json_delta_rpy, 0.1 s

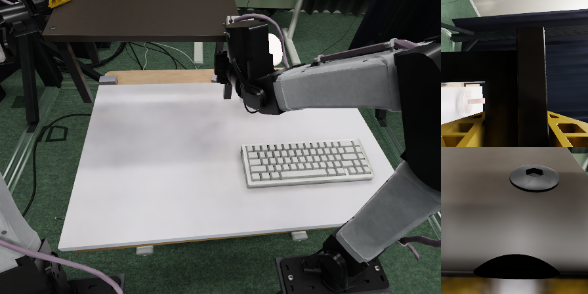R 448 -95 190, 93 2 -36, 2 -100 0, 20. L 560 263 255, 52 -86 2, -4 -1 100, 35. Camera -86 13 558, 60 -12 -79, -11 -99 6

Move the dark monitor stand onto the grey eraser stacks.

{"right": {"position": {"x": 3.2, "y": 0.3, "z": -9.1}, "rotation": {"roll": -0.2, "pitch": 0.2, "yaw": -0.1}, "grip": 0.00}, "left": {"position": {"x": 3.8, "y": 0.2, "z": -10.0}, "rotation": {"roll": -0.2, "pitch": 0.5, "yaw": 0.4}, "grip": 0.00}}
